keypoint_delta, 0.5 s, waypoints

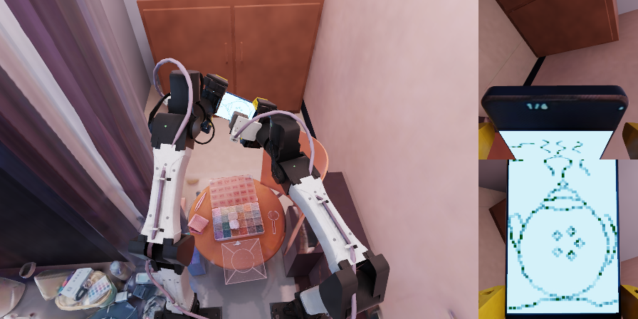R 25 462 554, -41 10 90, 39 -88 27, 75. L -78 420 572, 25 39 88, 40 -87 28, 93. Camera 894, -1 76 65, 100 2 0

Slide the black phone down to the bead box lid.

R500500500516464511484537489 L500502502499506498502498499
